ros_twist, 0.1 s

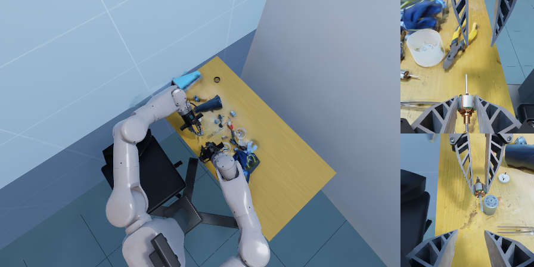R 409 261 113, 4 70 -71, 100 -5 0, 24. L 422 336 91, 2 -74 -67, -100 -3 0, 16. Camera 259 83 1136, 16 23 -96, 81 -59 -1

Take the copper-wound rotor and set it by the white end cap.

right_twist: {linear: {x: 0.002, y: -0.216, z: 0.093}, angular: {x: 0.13, y: -0.03, z: -0.44}}
right_gripper: {position: 0.024}
left_twist: {linear: {x: 0.026, y: 0.151, z: -0.021}, angular: {x: -0.03, y: -0.06, z: 1.03}}
left_gripper: {position: 0.000}
